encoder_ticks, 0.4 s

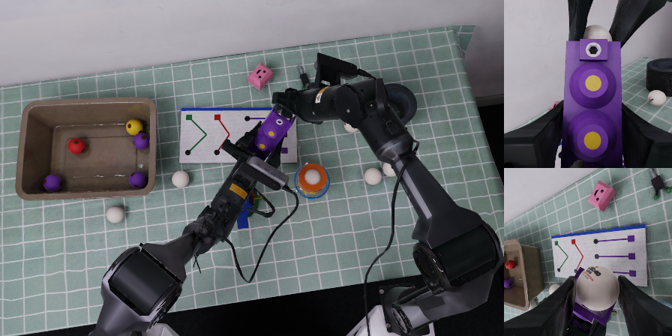R joints 18 104 -90 18 55 25, 419 -111 201, 32 38 -87, -18 -88 -44, 39. L joints -46 120 -53 -10 -59 15, 389 -66 142, 79 -61 -9, -61 -76 -21, 49. Camera 123 6 1002, 22 -3 -97, -14 -99 0
2249,3227,1029,2250,2679,2327,39,1525,3414,1444,1933,1376,2221,49

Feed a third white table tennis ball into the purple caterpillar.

2250,3220,1031,2259,2676,2326,34,1525,3414,1444,1933,1376,2221,38
